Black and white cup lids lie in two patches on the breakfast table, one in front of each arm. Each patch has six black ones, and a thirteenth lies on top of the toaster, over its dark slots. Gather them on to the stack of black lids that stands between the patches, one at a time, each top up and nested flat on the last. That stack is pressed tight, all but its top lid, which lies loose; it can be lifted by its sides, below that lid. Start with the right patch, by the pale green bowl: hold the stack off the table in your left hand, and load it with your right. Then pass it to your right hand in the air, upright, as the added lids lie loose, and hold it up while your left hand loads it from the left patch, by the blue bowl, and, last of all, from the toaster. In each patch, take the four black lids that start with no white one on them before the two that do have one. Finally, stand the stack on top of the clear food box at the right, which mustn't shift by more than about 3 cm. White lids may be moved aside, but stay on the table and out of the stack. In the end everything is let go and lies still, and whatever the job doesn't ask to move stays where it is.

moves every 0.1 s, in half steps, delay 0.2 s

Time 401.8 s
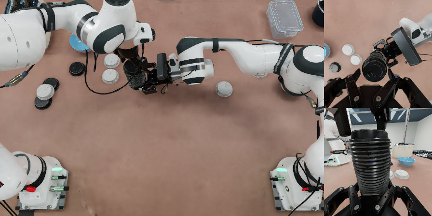C568 R462739383403526499499501600085e622682360 L466711383500600500583500444088e391596303

L459450507
L435460513498496500500
L416468517498494502500
L400476518498494502500
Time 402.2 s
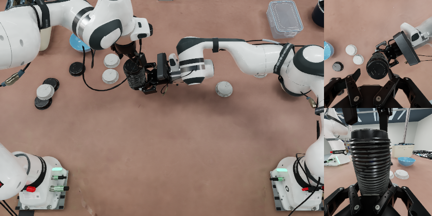C568 R462739383403526499499501600085e622682360 L464707385500600501584500445088e389595302

L421480506
L422482502498498500500
L420484501498498500500
L417484505498496498500
